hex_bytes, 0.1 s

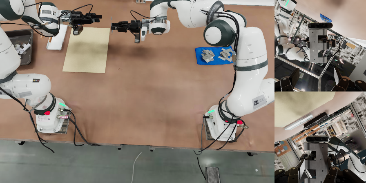R -141 852 791, -100 2 2, -2 -49 -87, 51. L -216 812 815, 100 -1 -2, 3 48 87, 76. Camera 1067, 2 93 37, 100 -2 0

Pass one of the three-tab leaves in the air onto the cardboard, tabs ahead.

800800800800800800A48808802866800800800264
